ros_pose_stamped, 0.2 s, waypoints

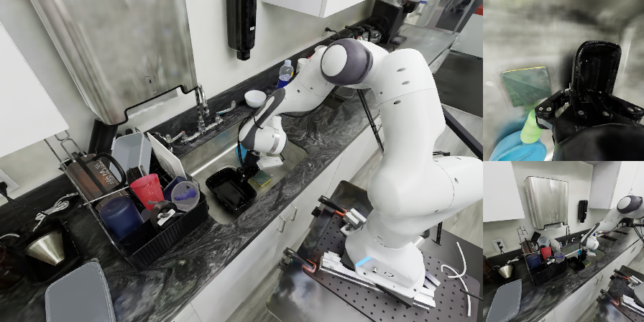R 539 -64 -106, 9 43 -90, 22 87 44, 20. Camera 123 495 782, 41 -54 -73, -80 -60 0
pose: {position: {x: 0.5386, y: -0.0645, z: -0.1055}, orientation: {x: 0.120, y: 0.967, z: 0.225, w: 0.017}}
gripper: {position: 0.0200}

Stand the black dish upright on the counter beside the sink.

pose: {position: {x: 0.5445, y: -0.0685, z: -0.1151}, orientation: {x: 0.127, y: 0.968, z: 0.214, w: 0.026}}
gripper: {position: 0.0000}
